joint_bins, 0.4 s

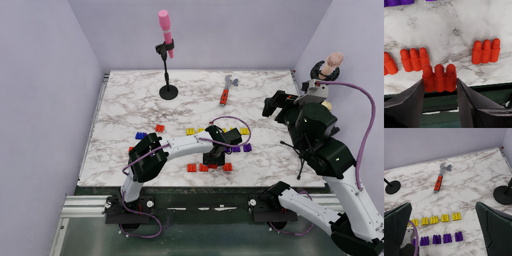R joints 33 45 73 -38 35 17, 242 -251 403, 99 -4 -15, -7 -98 -18, 87. L joints -66 115 90 -57 -9 -60, 162 -55 63, 21 -5 -98, -9 -100 3, 40. Camera -174 46 947, 51 -1 -86, -1 -100 0

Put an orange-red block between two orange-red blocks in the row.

128 128 128 128 128 128 255 126 140 133 133 127 119 73
